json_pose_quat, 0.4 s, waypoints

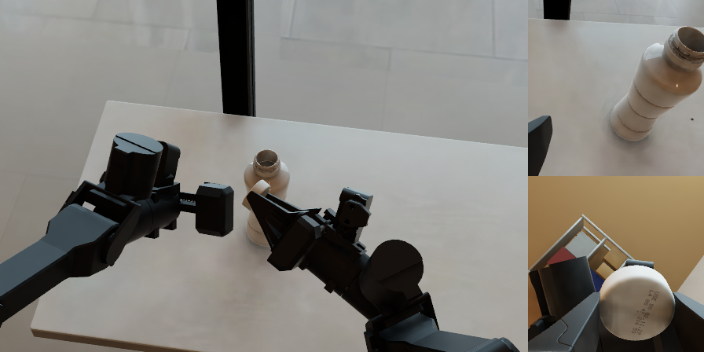R 246 19 305, 48 84 24, 64 -15 -75, 33. L 329 124 193, 75 -32 -57, -21 -94 25, 82. Camera -385 -87 1173, 61 10 -79, 15 -99 0
{"right": {"position": [0.246, 0.019, 0.305], "rotation": [0.651, -0.614, -0.051, -0.443], "gripper": 0.033}, "left": {"position": [0.329, 0.124, 0.193], "rotation": [0.162, 0.886, -0.041, 0.433], "gripper": 0.082}}

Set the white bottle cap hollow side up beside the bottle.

{"right": {"rotation": [0.651, -0.614, -0.051, -0.444], "gripper": 0.022}, "left": {"position": [0.284, 0.127, 0.297], "rotation": [0.286, 0.900, 0.203, 0.259]}}
